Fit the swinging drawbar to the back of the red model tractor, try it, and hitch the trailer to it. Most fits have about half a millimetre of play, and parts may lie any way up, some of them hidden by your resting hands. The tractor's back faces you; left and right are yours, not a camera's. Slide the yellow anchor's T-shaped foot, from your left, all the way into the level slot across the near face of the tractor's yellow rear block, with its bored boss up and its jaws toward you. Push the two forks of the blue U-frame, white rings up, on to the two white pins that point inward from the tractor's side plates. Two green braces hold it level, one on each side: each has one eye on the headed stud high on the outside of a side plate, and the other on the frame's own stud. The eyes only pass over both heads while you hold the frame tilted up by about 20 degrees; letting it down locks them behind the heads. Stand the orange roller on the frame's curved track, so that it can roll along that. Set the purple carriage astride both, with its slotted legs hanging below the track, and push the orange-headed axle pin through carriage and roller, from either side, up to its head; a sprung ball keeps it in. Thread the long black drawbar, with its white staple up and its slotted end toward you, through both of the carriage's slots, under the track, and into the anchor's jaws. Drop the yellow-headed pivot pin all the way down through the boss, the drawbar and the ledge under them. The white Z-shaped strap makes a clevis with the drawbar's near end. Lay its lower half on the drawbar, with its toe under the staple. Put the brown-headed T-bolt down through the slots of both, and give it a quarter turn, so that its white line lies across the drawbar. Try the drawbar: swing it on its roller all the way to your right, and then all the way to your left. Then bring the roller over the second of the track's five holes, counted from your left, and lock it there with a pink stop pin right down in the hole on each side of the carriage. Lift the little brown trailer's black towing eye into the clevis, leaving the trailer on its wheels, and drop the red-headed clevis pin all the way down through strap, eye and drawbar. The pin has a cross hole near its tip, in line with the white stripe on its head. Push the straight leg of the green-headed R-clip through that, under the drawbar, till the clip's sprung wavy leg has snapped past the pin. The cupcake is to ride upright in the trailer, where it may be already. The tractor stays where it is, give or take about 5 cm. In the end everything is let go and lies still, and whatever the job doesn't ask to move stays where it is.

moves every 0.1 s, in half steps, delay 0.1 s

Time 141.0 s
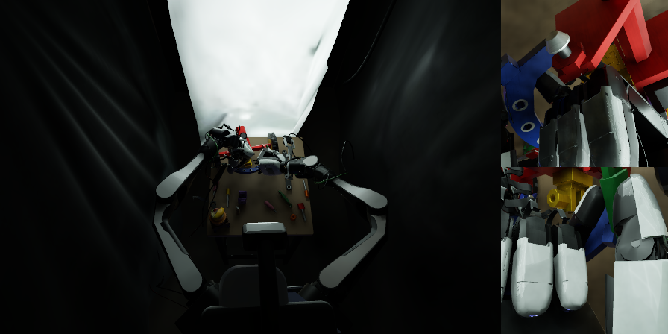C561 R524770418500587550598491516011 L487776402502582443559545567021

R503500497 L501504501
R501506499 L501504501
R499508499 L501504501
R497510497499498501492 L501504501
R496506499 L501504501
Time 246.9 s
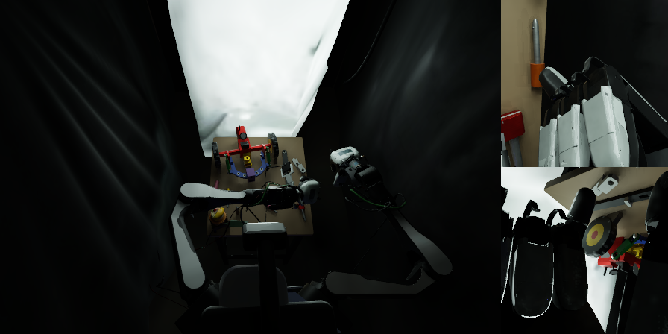C561 R588756384444583494496490401048 L554778381498596526599499512035

hold
hold
L520520497
L538538493500502500500
L534534489
L537534483
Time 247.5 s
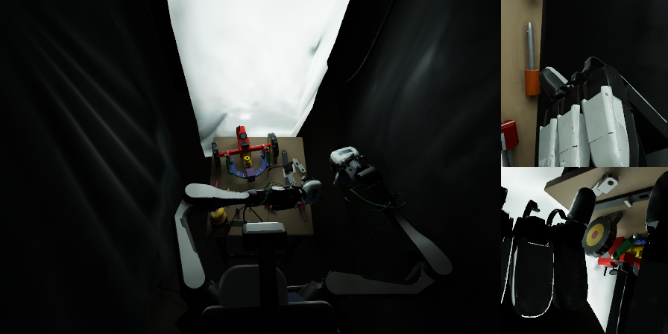C561 R588756384444583494496490401048 L558782381497596527599499512035

L535528490
L535528493500502503500
L524520490
L514522492
L507524496
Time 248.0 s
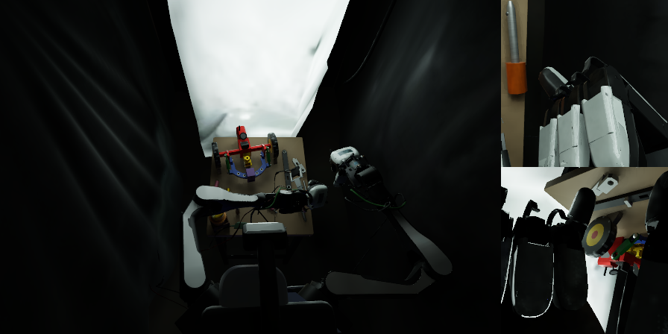C561 R588756384444583494496490401048 L565786380497596527599500511035

L501526499
L500524497
L501516496
L501516496
L500518497
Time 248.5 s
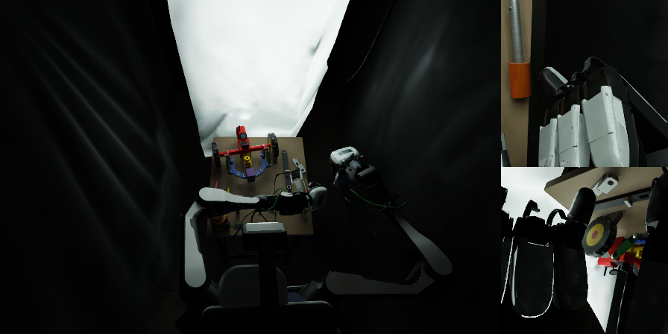C561 R588756384444583494496490401048 L565790380497596527599500511035

L500518497
L499514499499502499486
L496514496497500500486
L493514496499500501486
L494514497499500501494
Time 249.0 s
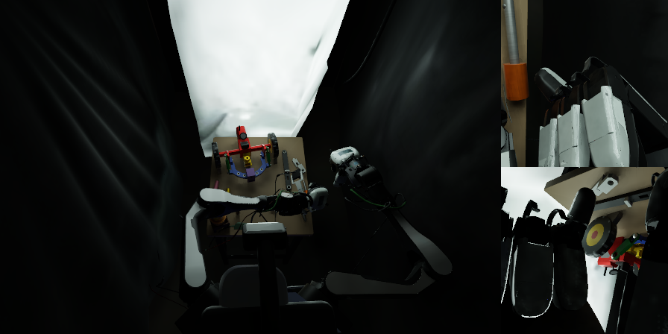C561 R588756384444583494496490401048 L566791380498596528599499510020

L494512497499498501482
L494512497496498501484
L496510496499500501489
L496510496497498500489
L496508496499500501489
